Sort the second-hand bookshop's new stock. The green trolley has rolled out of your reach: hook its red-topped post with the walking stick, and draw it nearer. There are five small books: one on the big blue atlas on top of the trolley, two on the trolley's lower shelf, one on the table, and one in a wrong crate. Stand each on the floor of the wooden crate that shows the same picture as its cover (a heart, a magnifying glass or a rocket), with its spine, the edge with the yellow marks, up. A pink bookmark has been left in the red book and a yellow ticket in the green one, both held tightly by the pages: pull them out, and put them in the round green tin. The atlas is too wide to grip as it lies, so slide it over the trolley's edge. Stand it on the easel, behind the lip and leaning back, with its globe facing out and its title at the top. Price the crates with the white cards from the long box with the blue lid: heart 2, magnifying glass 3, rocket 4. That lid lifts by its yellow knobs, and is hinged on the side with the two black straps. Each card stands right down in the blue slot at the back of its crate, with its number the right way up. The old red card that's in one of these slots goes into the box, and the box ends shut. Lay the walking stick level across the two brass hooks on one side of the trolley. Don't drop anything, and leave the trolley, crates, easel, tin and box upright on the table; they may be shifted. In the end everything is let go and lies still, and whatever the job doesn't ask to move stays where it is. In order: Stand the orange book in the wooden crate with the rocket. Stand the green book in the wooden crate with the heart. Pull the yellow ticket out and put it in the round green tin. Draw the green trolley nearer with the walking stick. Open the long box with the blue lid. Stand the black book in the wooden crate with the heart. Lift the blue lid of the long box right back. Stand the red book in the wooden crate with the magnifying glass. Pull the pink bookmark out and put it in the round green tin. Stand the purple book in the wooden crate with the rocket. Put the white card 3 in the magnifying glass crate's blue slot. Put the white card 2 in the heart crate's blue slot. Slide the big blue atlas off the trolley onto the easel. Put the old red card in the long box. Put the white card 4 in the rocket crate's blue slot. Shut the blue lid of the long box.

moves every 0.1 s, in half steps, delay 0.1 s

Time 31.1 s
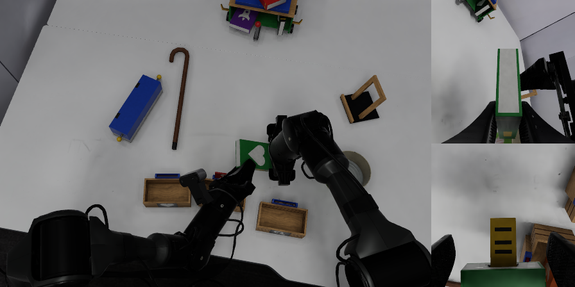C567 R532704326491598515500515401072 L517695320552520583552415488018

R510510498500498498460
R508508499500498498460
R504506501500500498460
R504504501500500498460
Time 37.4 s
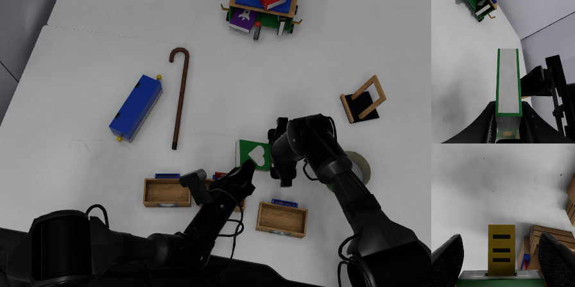C567 R533707326488598515501515401058 L517695320552520583552415489018

R502500500500500500505
R506502501500500500509
R504502499
hold
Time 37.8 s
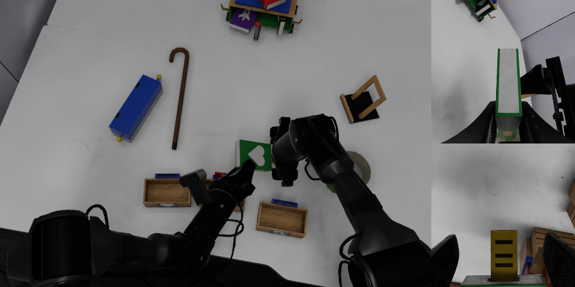C567 R534707327488598516500516401067 L517695320552520583552415489018

hold
R495500497
R495500497
R495500497
R495500497
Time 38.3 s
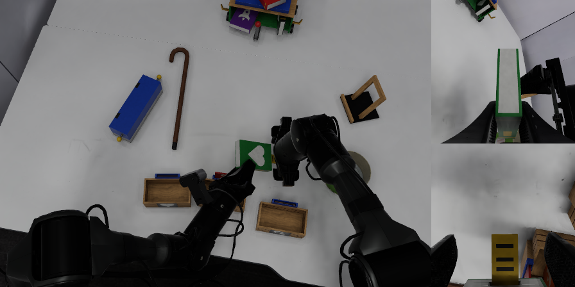C567 R534707327488598516500516401068 L517695320552520583552415489018

R497500496
hold
hold
R497500496
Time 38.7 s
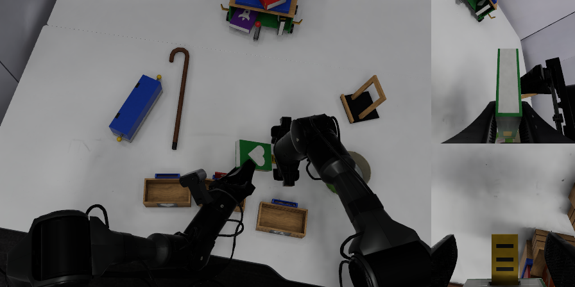C567 R534707327488598516500516401068 L517695320552520583552415489018

R497498496
R495498497496498501500
R495498497
R496498499
R496496503
R496496503
R496496503502500500460
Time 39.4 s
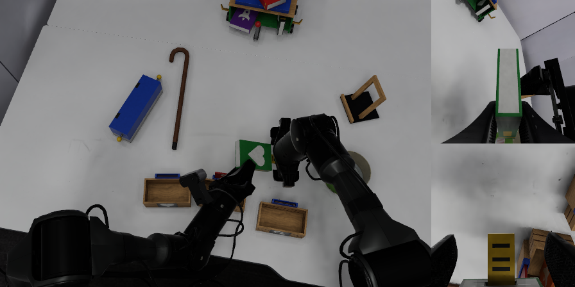C567 R534707326488598514501514401068 L517695320552520583552415489018

R498498500500500500460
R498498502500500500460
R500498502500502500467
R500500500500502500480
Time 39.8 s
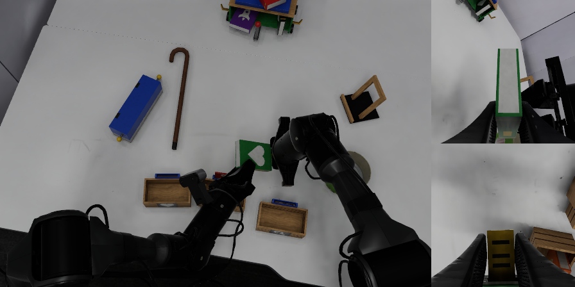C567 R534707326488598514501515401020 L517695320552520583552415489018

R500500500500502500483
R500500500500500500483
R502500500500500500483
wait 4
R504502501
R508506500
R516512501
R525518501
R535524502
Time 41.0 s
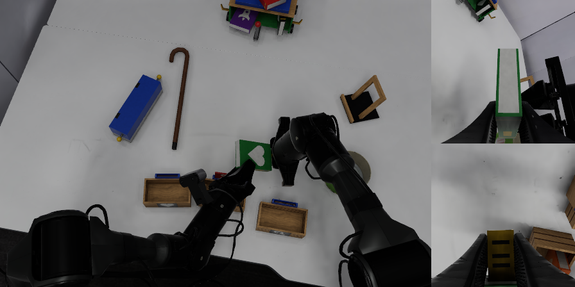C567 R534707326487598514502514401019 L517696320552521583552415489018

R541526502
R542526504
R531522504
R521516502
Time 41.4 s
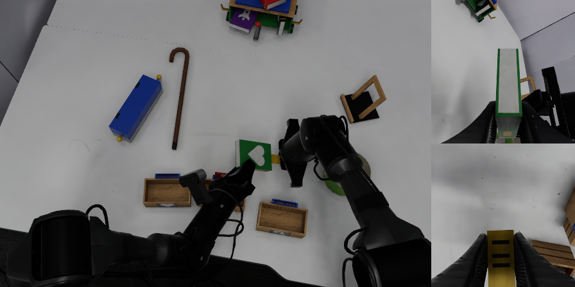C567 R539710327487598513501514401019 L517695320552520583552415489018

R517514503
R517514503
R519516503
R519516503
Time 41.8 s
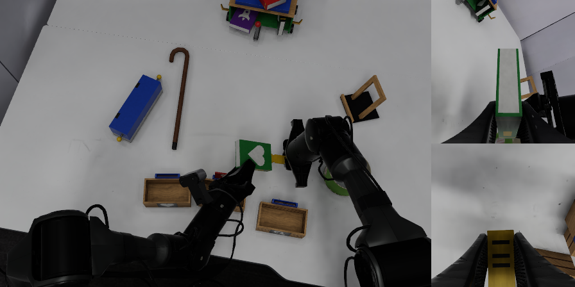C567 R542711327488598513502514401019 L517695320552520583552415489018

R513514502
R508510500
R504508499
R504508499
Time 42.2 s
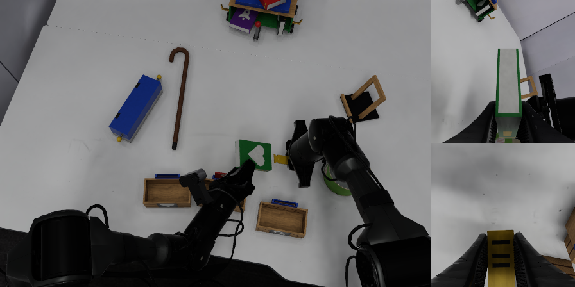C567 R543712327488598513502514401019 L517695320552520583552415489018

R504506499
R504506499
R502504502
hold
hold
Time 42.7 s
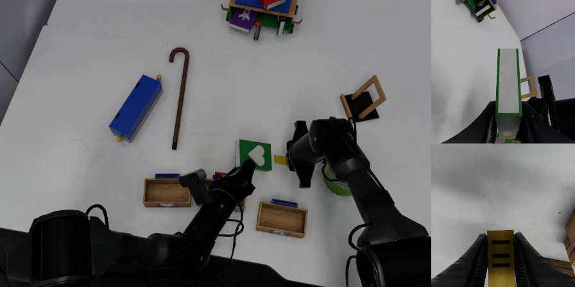C567 R543713327487598514502514401019 L517695320552520583552415489018

hold
R523504502501496494490 L490508510490498500490
R543506504500492488490 L480514522481496497490
R568508503499486482490 L465520529473496495490
R586508504498480478490 L451524534467494496490
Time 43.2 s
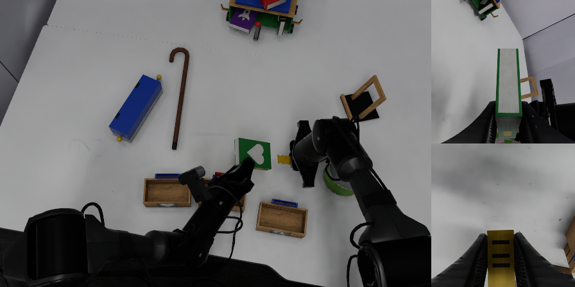C567 R547714328489598514504514401019 L516695322551524583551414493018

R594506501496478476490 L444524527465496496490
R596504500495478474490 L443522519465496496490
R593502497493478475490 L437518512464498495490
R593500497493478475490 L434514506464498493490
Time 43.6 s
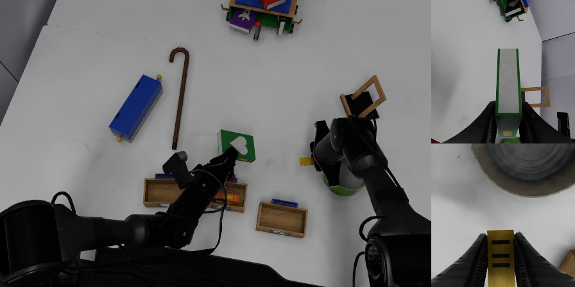C567 R561716328499599512515512402019 L507697327549537579546412512018

R595496494493478475490 L431512501464498493490
R595496494491480475490 L430510495466498492490
R582494493492482479490 L426510484466498490490
R570494493492484481490 L422510474463498489490
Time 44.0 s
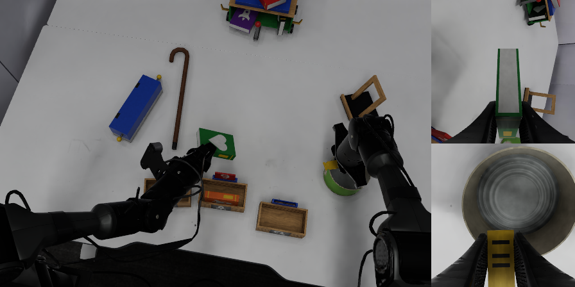C567 R576716327510599509527506404019 L495697328549548573540413530018

R550492495493488487490 L420510466463498489490
R534492498494492489490 L421512460463498489490
R520492498497496493490 L426516451463498489490
R512492500499498494490 L429518446463498489490
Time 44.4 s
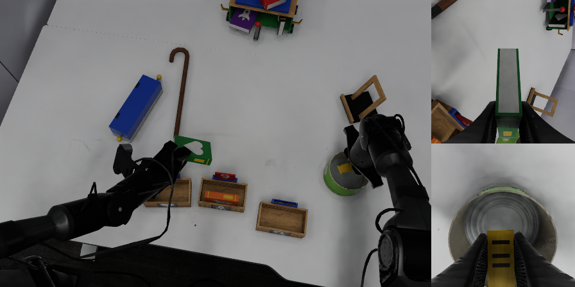C567 R583717326515599507533502406019 L482696324551556565531418547018

R508492500 L432522440463498489490
R508492500 L435524435463498489490
R508492500 L440530428461498487490
R508492500 L445532423457498488490
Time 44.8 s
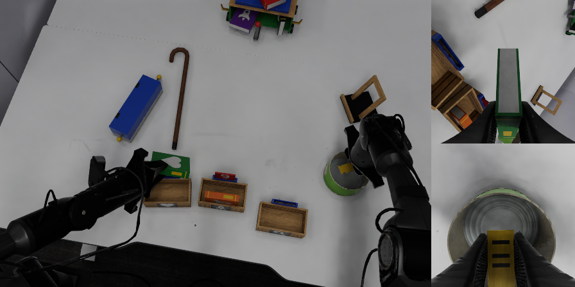C567 R583717326515599507533501406019 L470696316554563555523425563018

R506492501 L457534423455498486490
R504494501 L465534423453496487490
R502496502 L477532431451496487490
L487528439449496489490
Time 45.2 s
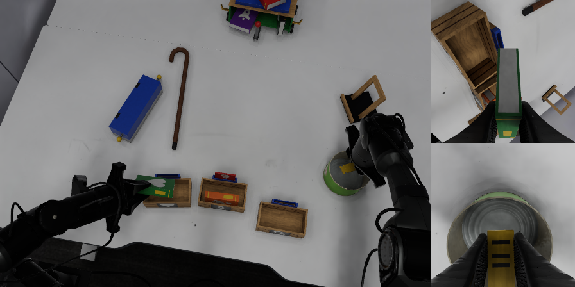C567 R584716326517598506534500406019 L462700306558569543514440579018

L496524456447494490490
L504520469448494492490
L513514492448494492490
L518514509448494494490
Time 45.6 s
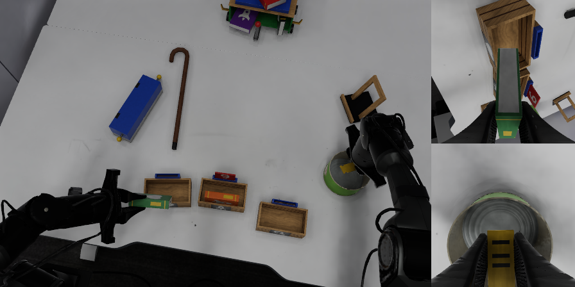C567 R584716326517598506534500406019 L461702300561575528507461592018

L522516520452494495490
L523518522458494496490
L518518521465496496490
L515514515473496497490
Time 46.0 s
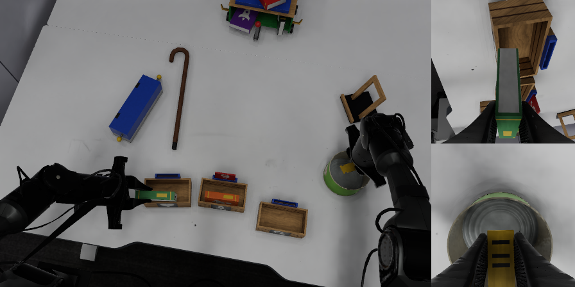C567 R584716326517598506534500406019 L463705305561578513502483598018

L514512510477498496490
L511512506481498495490
L511512506481498497490
L511510506483498497490
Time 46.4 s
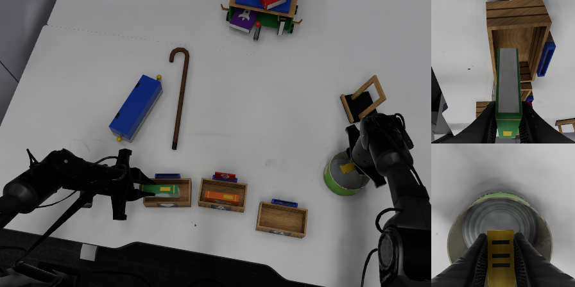C567 R584716326517598506534500406019 L465707308561579507500491600018

L513510506483498497490
L511510504483500497490
L510508498485500497490
L507506495489500496490
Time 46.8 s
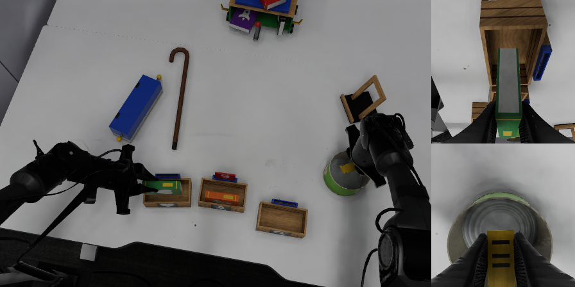C567 R584716326517598506534500406019 L466708311561579504499496600018

L506504491489500496490
L506502491491502496490
L506502491491502498490
L506502491491502498490
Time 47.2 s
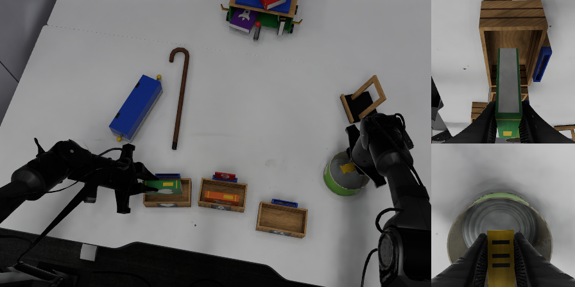C567 R584716326517598506534500406019 L466709311561579503499497600018

L505502493493500497490
L503500495
hold
hold
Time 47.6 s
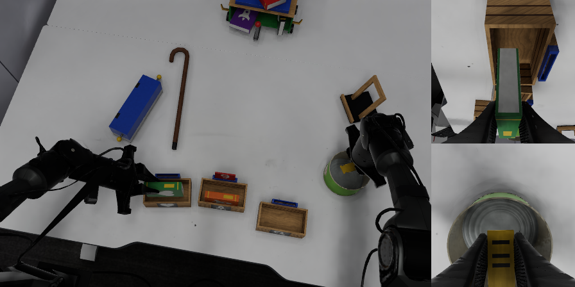C567 R584716326517598506534500406019 L466709310562579501499500600018

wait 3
R500510500 L500506500
R500520502 L500510500500500498490
R500540502 L498522502
R498560500 L496536501
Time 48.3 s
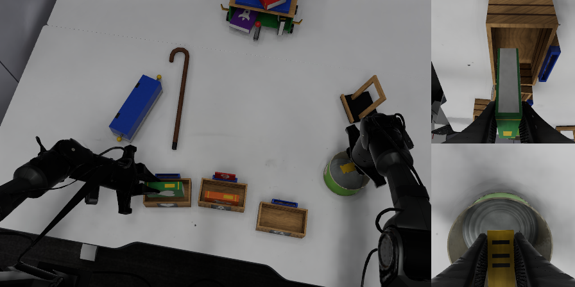C567 R584716326517598507534501406019 L467709310563578500498502600018

R497572496 L495544497
R497568496 L495544495
R497558496 L493538497
R497542496 L493530497
